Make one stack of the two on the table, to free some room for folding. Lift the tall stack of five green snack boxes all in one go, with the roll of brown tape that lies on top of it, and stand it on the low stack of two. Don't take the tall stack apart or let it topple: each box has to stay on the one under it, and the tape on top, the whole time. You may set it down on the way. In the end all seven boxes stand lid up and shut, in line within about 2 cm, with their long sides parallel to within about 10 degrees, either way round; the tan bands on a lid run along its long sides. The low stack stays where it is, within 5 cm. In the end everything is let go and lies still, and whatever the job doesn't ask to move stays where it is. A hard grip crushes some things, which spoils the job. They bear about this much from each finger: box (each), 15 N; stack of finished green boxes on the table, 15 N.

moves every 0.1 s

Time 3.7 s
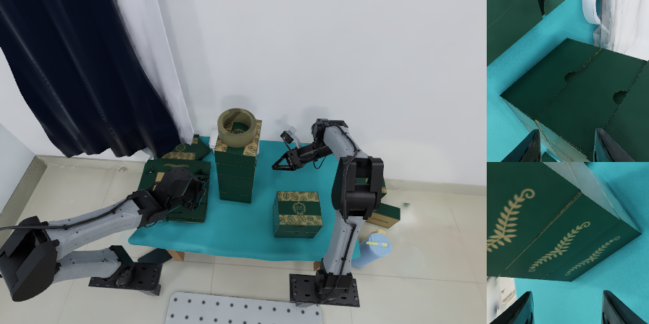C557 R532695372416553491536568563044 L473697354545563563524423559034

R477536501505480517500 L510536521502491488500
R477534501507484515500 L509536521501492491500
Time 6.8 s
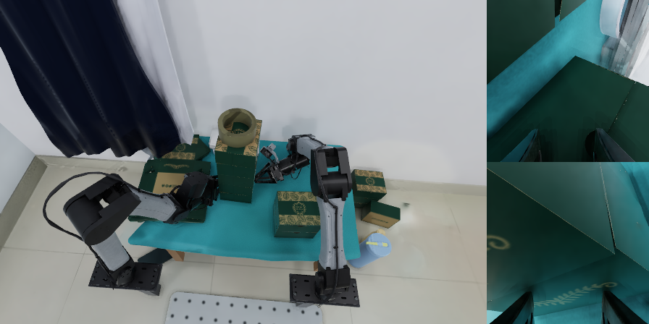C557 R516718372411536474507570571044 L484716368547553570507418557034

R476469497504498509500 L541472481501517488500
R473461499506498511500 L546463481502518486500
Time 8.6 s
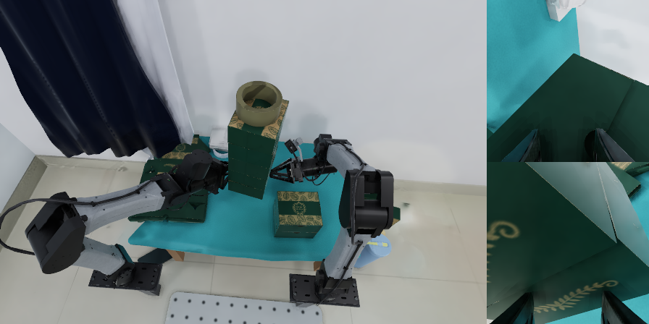C557 R528686360404530499521570569044 L496684363561553559517419556034

R507453475502506504500 L556457449500536491500
R508456473502507503500 L557461446499537491500
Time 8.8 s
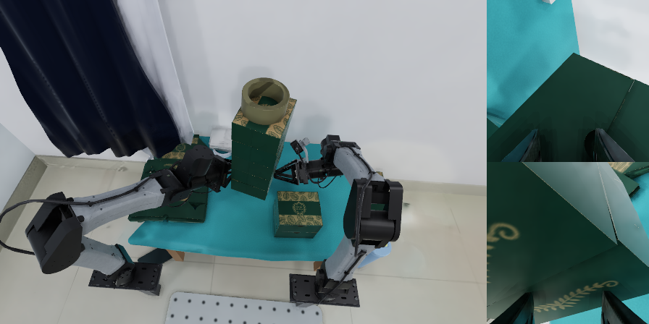C557 R530683357405530502524570568044 L498681362564552556519418555034

R509462473502508503500 L557466445499539492500
R510467473501509502500 L556471444499540492500
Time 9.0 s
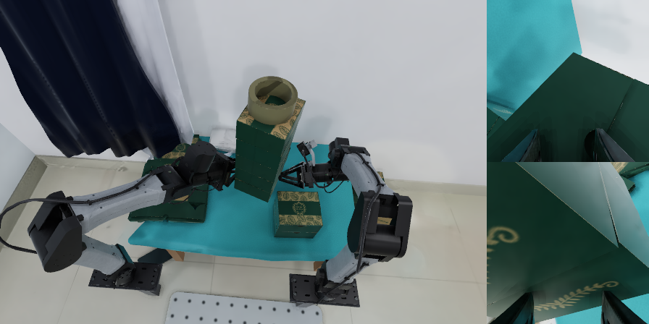C557 R534679352406533509530569565044 L503677360570552549524418552034

R510473473500510502500 L555477443499542492500
R510477474500510502500 L555480442498543492500
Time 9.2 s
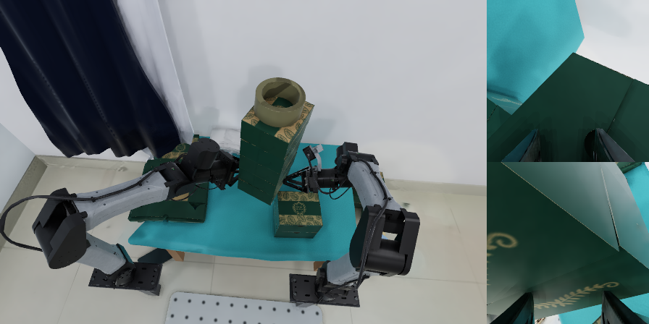C557 R537678349407534513535570563044 L506676359573552545527418550034

R510480474500511503500 L554482440498544492500
R509481475500511503500 L553482439498545492500
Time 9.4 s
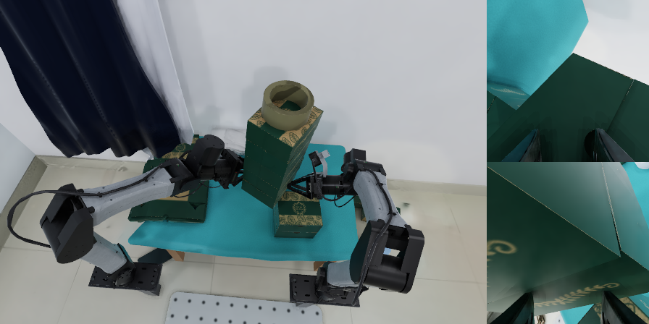C557 R541678344410538521542570557044 L511676358578552535534418547034

R509481476500512502500 L552482436498547491500
R508481477500512502500 L551481435498548490500
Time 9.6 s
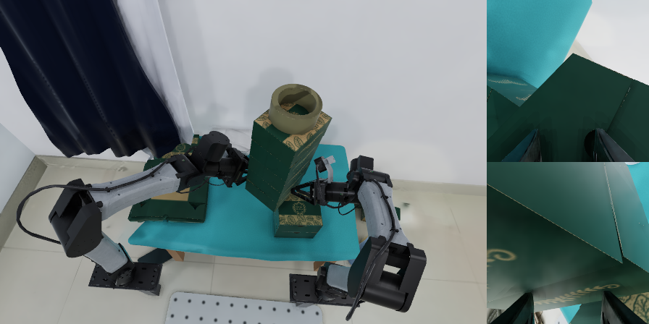C557 R543678341412540525547570554044 L514676357580552529538418544034

R508482477500513503500 L551481431497549490500
R508483478500513503500 L550481428497549490500
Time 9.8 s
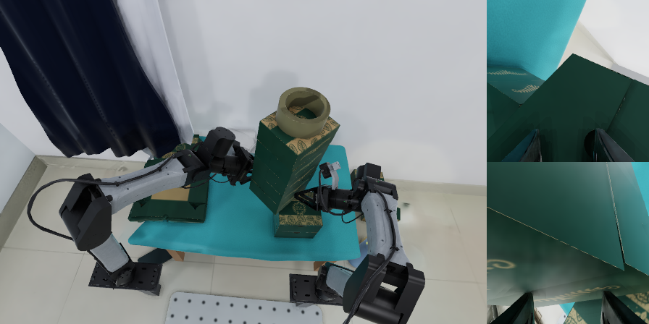C557 R546678336416543533554570546044 L520676356583552517544418538034

R507483480500513503500 L549480426497550489500
R506483482501513503500 L548480423496550488500
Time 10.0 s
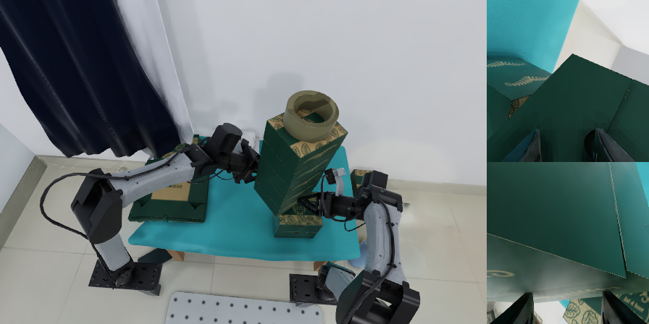C557 R548678333419545537558570541044 L524676356585553510547418534034

R506483484501514503500 L547479421496550488500
R505484484501514503500 L545479419495550488500
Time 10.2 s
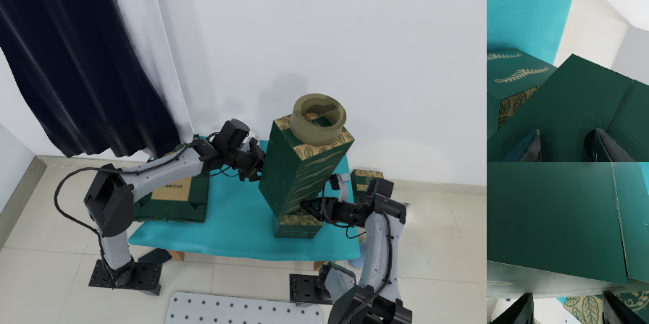C557 R549678330423548542562570534044 L528676355585552500550418528034

R504485486501514504500 L544480418494548488500
R504487488501513503500 L543481417494547487500
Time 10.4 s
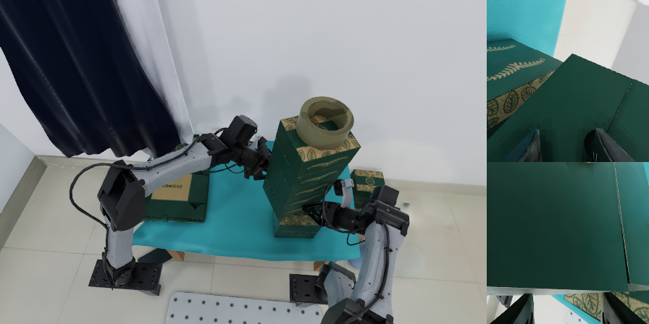C557 R551678326429550549567570525044 L534676354584552488554418520034

R503491490501513504500 L541485417493546487500
R502493491502512504500 L539487417492544488500
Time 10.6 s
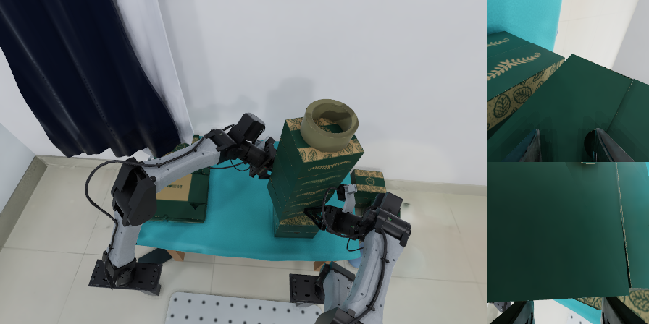C557 R552678323433552553569570518044 L538677353583552479555418515034

R501497492502511504500 L537491417492542488500
R501498494503510503500 L536492417492540487500
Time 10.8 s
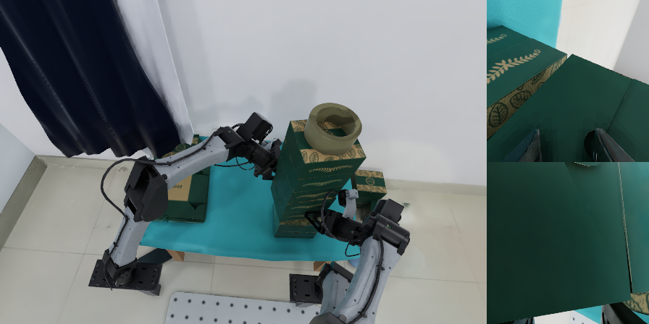C557 R553680322436554555570571513044 L541679352581552473557418512034

R501499497505508503500 L533493418491538488500
R500499499506507503500 L531493419490536489500
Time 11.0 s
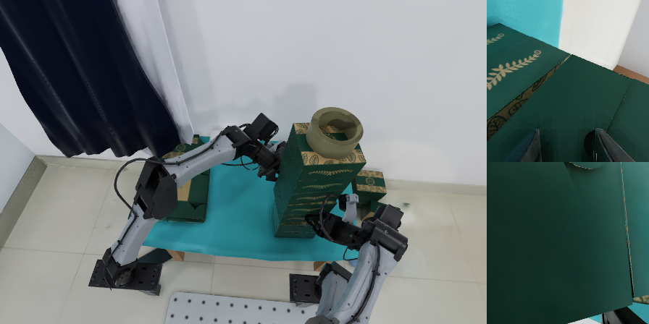C557 R554683320439555557570571506044 L544682352578553466558419507034

R499498501507505502500 L526496420489532490500
R499497502508504501500 L522498420489529491500
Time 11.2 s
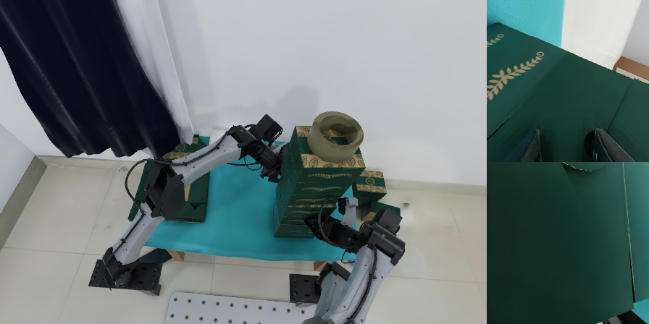C557 R554685319441556558571571503044 L546684351577552462558418504034

R500491505509502501500 L518494422489525492500
R501489506508501501500 L518493424489523493500
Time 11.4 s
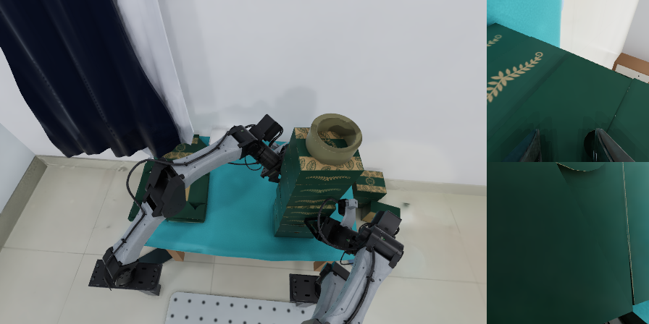C557 R554686319442556559571571503044 L546684351577551461556417501034

R501494504504501500500 L513500445492516497500
R501499501501501500500 L510505467496510499500
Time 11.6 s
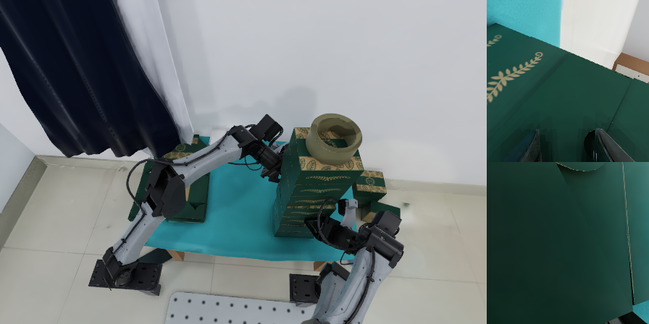C557 R554686319442556559571571503044 L546684351577551461556417501034

R501502499498501500500 L505506486499505501500
R501506497495500500500 L500507506503499503500
